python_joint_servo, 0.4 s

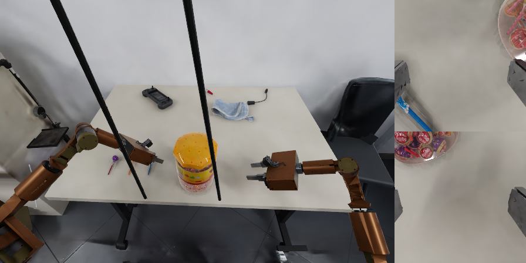R joints 109 -87 -72 -98 64 87 -49, 514 -208 79, 28 80 -53, 88 -44 -20, 62. L joints 52 83 -67 -97 -46 77 -6, 586 164 70, 21 -62 -75, -72 -62 30, 60. Base. Camera 121 0 679, 71 0 -70, 0 -100 0
right.servo_j([1.903, -1.521, -1.257, -1.703, 1.121, 1.513, -0.847])
right.gripper.move(0.062)
left.servo_j([0.901, 1.453, -1.161, -1.685, -0.807, 1.346, -0.101])
left.gripper.move(0.060)
base.move(0.000, 0.000, 0.000)

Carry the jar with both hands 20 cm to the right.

right.servo_j([1.926, -1.537, -1.278, -1.614, 1.187, 1.494, -0.982])
right.gripper.move(0.060)
left.servo_j([0.960, 1.439, -1.196, -1.690, -0.916, 1.224, 0.130])
